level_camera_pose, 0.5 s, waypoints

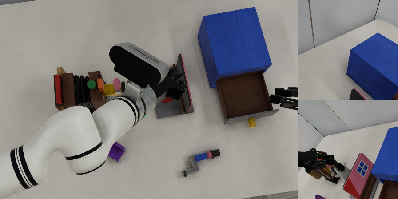R 274 749 207, -84 47 25, 52 62 59, 30. L 53 747 251, 47 70 54, 81 -10 -57, 16. Camera 921, 0 97 26, 100 0 0
R568687302416547525552562559030 L513687313547570554581490443016

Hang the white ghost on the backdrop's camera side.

R568687302416548525552562559030 L517687315541571558582499443000
